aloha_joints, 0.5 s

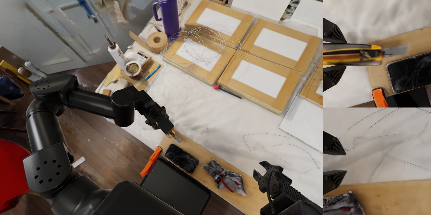R joints -108 -74 119 -144 141 -64 -22, 362 -257 117, 27 13 -95, -96 9 -26, 29. L joints -70 68 -92 -138 0 52 -63, 312 202 67, -2 -12 -99, -96 27 -1, 44. Camera 216 -26 915, 18 30 -94, 55 -82 -16
[-1.216, 1.194, -1.606, -2.407, -0.003, 0.915, -1.095, 0.43, -1.886, -1.291, 2.085, -2.510, 2.468, -1.110, -0.386, 0.29]

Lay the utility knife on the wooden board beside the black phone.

[-0.995, 0.705, -1.456, -2.318, 0.088, 1.486, -0.892, 0.00, -1.886, -1.291, 2.085, -2.510, 2.468, -1.110, -0.386, 0.29]
